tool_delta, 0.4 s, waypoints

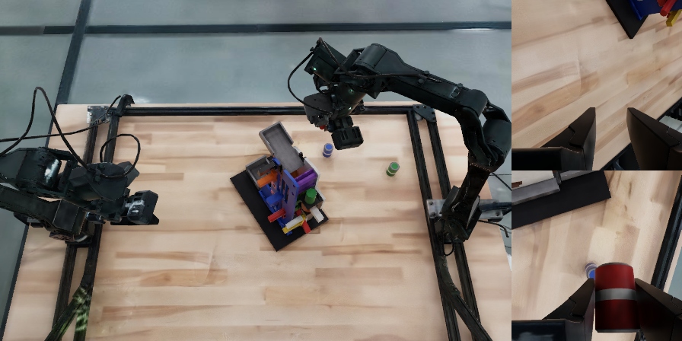R 158 847 528, -20 97 10, -23 -15 96, 25. L -227 819 274, 59 80 -9, 78 -59 -20, 22. Camera 1041, -1 90 43, 100 1 0

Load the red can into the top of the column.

R605453392503555479475 L500500500500500500499
